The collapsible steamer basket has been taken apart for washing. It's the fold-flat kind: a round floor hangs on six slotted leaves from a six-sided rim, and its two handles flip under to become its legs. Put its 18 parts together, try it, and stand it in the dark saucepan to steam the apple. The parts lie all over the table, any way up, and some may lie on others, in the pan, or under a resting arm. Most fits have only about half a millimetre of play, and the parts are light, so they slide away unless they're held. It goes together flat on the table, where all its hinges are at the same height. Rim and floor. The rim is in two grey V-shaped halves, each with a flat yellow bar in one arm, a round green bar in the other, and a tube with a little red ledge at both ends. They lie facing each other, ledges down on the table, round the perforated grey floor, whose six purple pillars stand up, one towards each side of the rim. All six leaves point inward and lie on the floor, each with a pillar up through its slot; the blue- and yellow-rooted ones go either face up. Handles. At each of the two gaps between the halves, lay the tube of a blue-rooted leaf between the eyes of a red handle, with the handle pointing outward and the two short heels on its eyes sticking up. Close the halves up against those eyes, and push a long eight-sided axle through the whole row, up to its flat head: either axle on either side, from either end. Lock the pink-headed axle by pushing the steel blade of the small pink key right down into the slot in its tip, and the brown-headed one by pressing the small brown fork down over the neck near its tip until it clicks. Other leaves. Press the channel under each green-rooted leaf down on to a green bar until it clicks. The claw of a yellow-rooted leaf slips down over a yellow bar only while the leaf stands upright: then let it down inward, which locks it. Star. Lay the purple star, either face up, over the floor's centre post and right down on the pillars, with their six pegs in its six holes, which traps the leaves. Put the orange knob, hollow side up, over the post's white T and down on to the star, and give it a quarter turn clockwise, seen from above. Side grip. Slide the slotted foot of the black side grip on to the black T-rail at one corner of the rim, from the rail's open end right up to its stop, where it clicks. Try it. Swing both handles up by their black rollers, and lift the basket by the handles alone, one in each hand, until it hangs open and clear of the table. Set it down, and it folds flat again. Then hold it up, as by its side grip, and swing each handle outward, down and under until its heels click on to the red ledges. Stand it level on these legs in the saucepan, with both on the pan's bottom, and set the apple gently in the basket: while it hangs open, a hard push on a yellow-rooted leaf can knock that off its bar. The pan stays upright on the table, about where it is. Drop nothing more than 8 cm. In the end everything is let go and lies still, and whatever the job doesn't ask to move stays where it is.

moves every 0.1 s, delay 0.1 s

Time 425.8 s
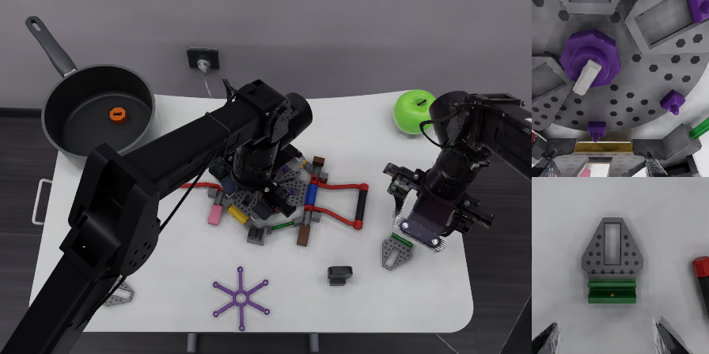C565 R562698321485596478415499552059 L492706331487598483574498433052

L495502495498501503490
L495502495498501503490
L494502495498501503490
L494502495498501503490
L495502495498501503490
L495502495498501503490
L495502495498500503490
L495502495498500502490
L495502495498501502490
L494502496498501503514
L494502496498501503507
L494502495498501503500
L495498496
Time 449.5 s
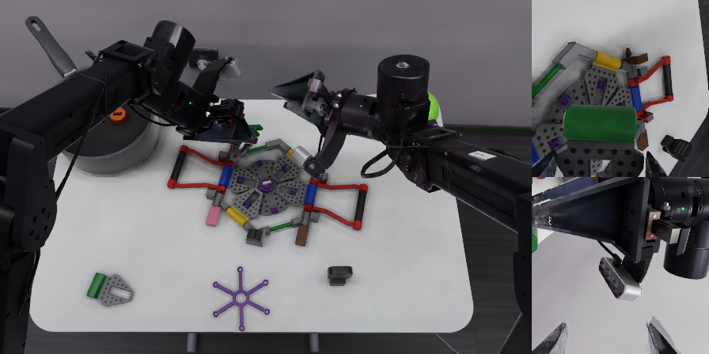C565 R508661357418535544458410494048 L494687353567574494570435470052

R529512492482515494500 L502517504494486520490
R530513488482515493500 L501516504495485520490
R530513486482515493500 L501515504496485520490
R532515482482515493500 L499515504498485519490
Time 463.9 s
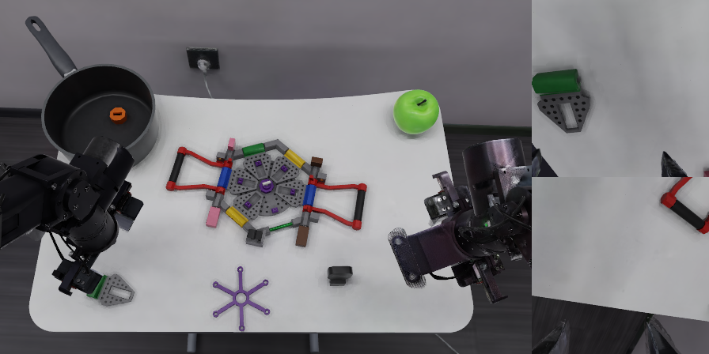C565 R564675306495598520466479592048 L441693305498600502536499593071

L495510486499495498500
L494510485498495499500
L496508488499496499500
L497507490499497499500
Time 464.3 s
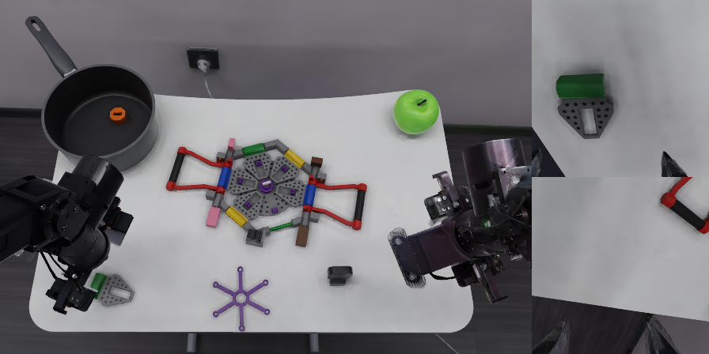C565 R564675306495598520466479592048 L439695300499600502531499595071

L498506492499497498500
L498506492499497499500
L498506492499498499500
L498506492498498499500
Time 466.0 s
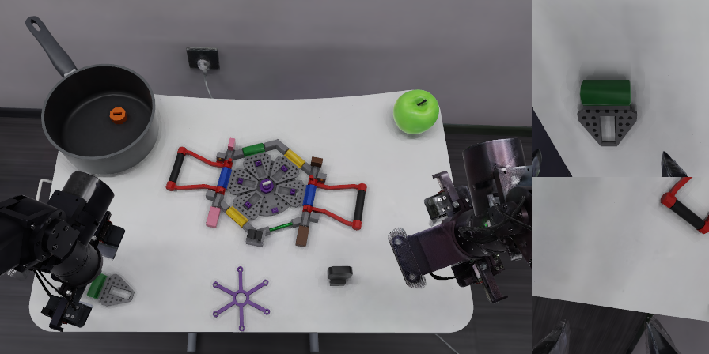C565 R564675306495598520466479592048 L437698296501600501526499596071

hold
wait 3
L500511500
L500519501
L501520502
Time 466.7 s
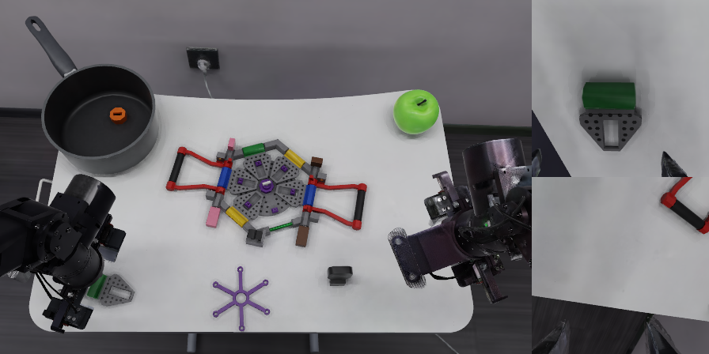C565 R564675306495598520466479592048 L437702295500600499526501596071

L502513504
L501511503
L501510502
L500509501
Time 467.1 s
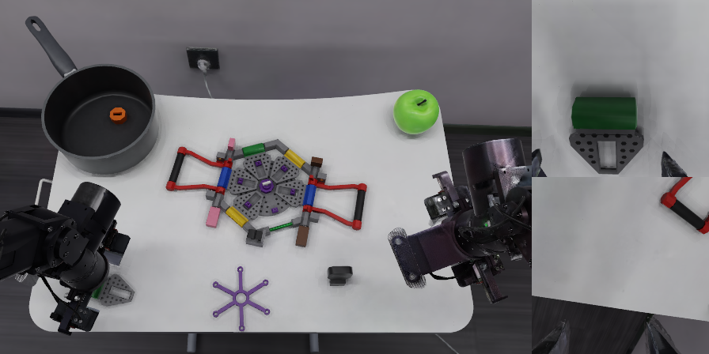C565 R564675306495598520466479592048 L437707296500600499526501597071

L500508502
L500506501
L500506501
L500507501
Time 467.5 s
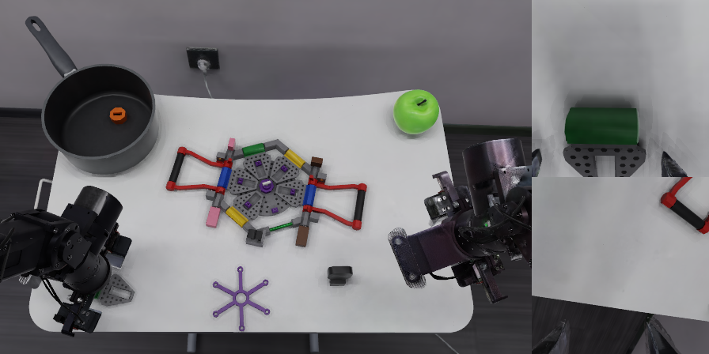C565 R564675306495598520466479592048 L437709296500600500526500597071

L500506501
L500503501
hold
hold
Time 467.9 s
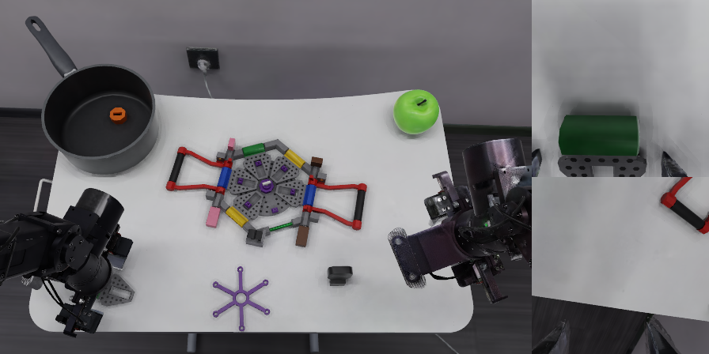C565 R564675306495598520466479592048 L437711296501600500526500597071

hold
L500500500500499500460
L500500500500499500460
L500500500500500500460
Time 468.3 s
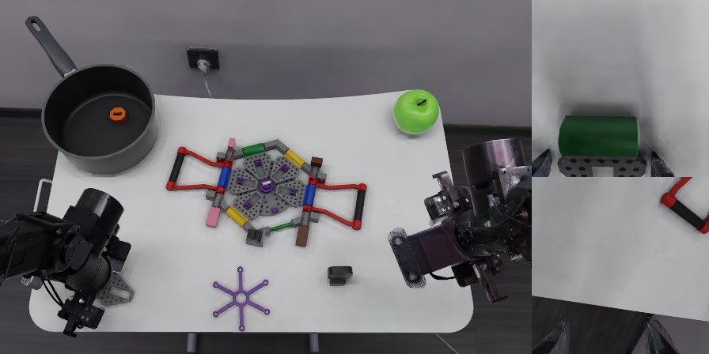C565 R564675306495598520466479592048 L437711296501600500526500597052

L500500500500500500460
L500500500500500500460
L500500500500500500460
hold
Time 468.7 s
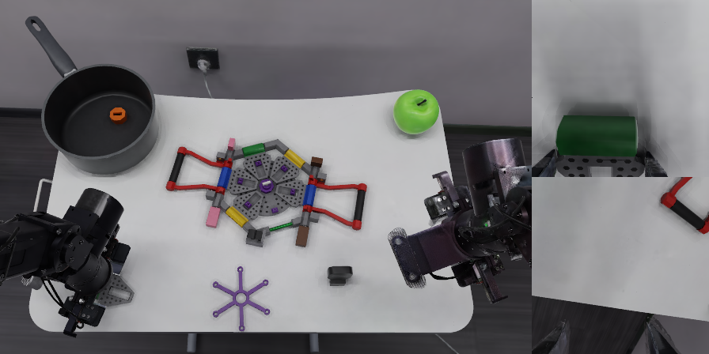C565 R564675306495598520466479592048 L437711296501600500526500597052

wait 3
L500493500
L500485500
L503481503501505500490
L505483506500510501490
L506486509500516501490
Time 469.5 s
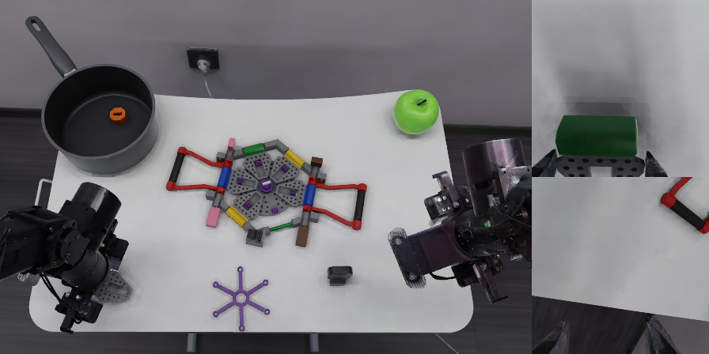C565 R564675306495598520466479592048 L438705298501600500529499596052

L507487510500520501490
L508489510500522502490
L508490510500523502490
L508491510501523502490
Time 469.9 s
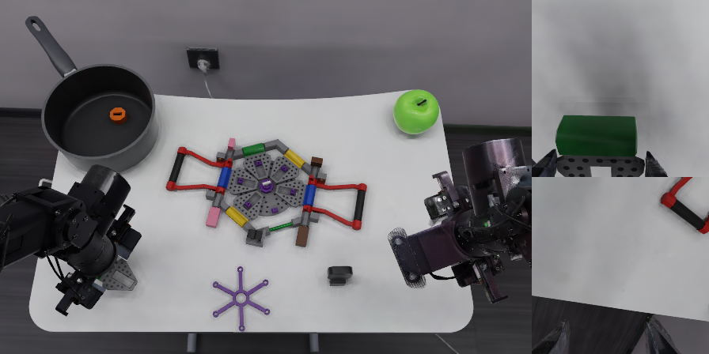C565 R564675306495598520466479592048 L442701302501600501552499585052

L508492510501523502490
L508493510501523502490
L508493510501523502490
L508493510500523502490
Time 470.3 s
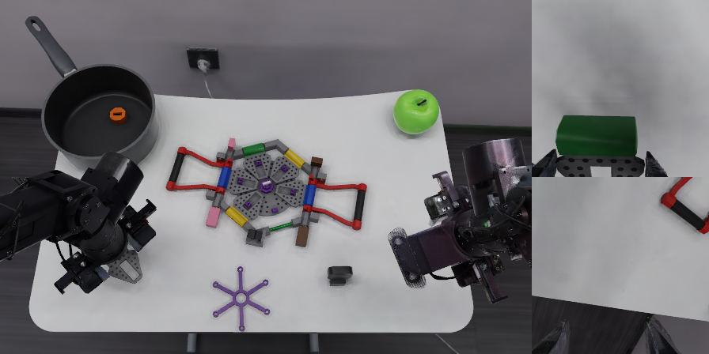C565 R564675306495598520466479592048 L446698306500600501574499567052

L509493510500523502490
L509493509501523502490
L509493509501523502490
L510494510501523502490
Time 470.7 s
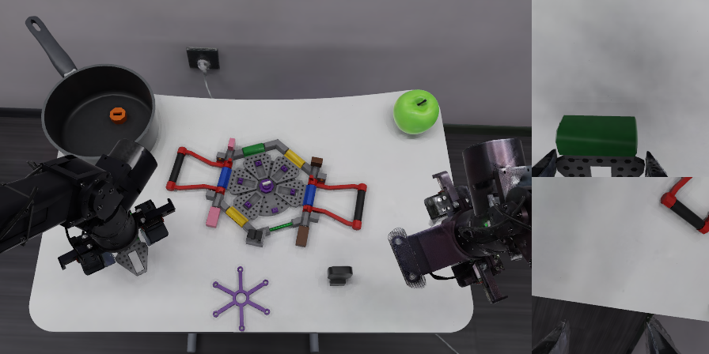C565 R564675306495598520466479592048 L450696310500600501590500544052

L510494510501523502490
L510494509501523502490
L510494509501523502490
L510494509501523502490
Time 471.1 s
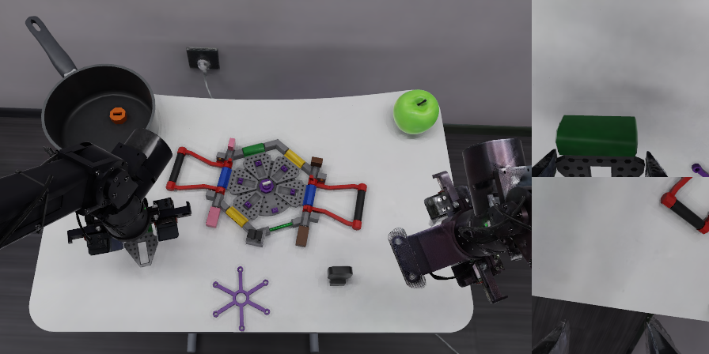C565 R564675306495598520466479592048 L454695313499600502598500518052

L511494509501523502490
L511495508501523502490
L511496508501523502490
L511495508501523502490
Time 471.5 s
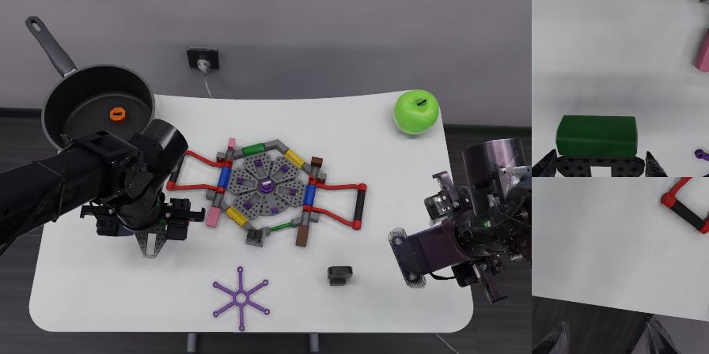C565 R564675306495598520466479592048 L458693316499600502599502490052

L511495509501523502490
L511495508501523502490
L511496508501523502490
L507497505500515501490
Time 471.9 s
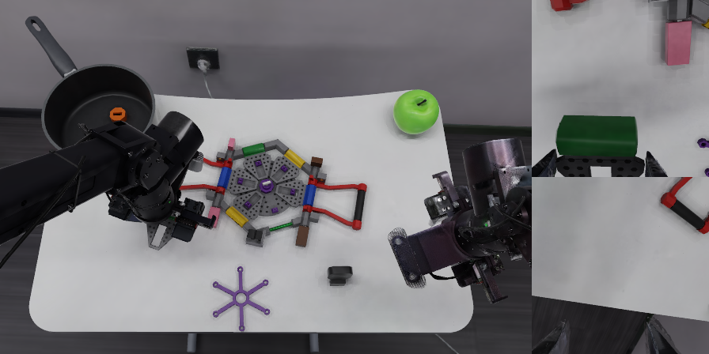C565 R564675306495598520466479592048 L463692319498600503593503463052

L507497504500513501490
L508497504501514501490
L509496505501515501490
L505497504501509501490
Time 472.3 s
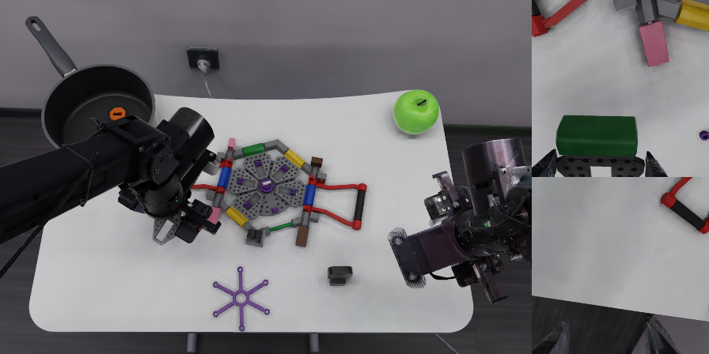C565 R564675306495598520466479592048 L466692320498600503585503448052

L504497504501508501490
L506497504501510501490
L508497504501513501490
L507497504501512501490
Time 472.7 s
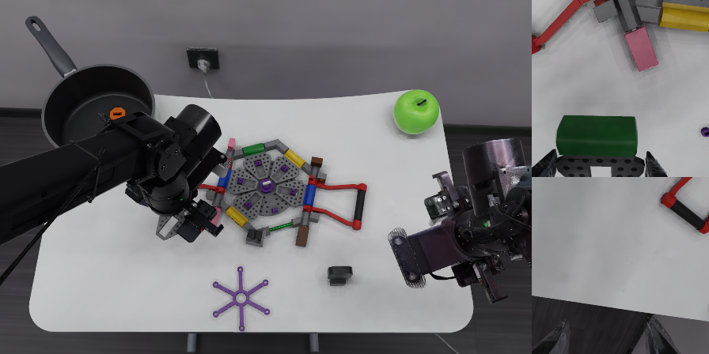C565 R564675306495598520466479592048 L467692321498600503579504439052

L504498503501507500490
L502498502501503500490
L501498502
L501498502
